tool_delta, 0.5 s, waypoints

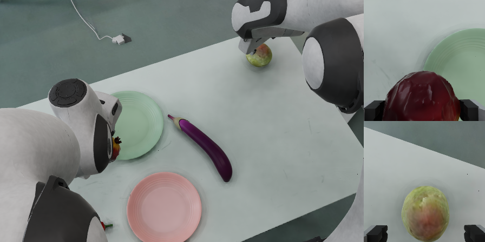R 243 823 654, 0 100 0, 76 0 65, 78. L -200 817 318, 2 100 2, 35 -2 94, 74. Camera 921, 0 90 43, 100 0 0

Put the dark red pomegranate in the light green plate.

R500500500500500500500 L544612489502501498493
